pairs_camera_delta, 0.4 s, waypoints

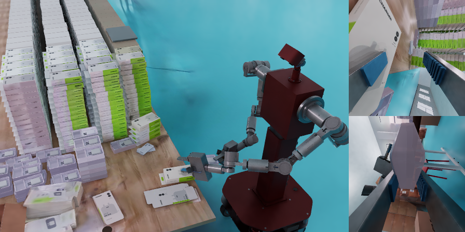R 238 262 2004, -72 30 -63, -13 83 54, 27. L 40 259 1847, -75 0 67, -30 -89 -34, 63. Base. Head 0 54. Camera 1339, 0 -83 -56

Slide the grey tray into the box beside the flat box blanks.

R: position x=+11 y=+26 z=-39 rotation rx=-0.5 ry=+0.0 rz=-0.4 grip=-5 | L: position x=+0 y=+6 z=+4 rotation rx=+0.0 ry=+0.0 rz=+0.0 grip=+1 | base forward=+0 left=+0 turn_left=+0.0
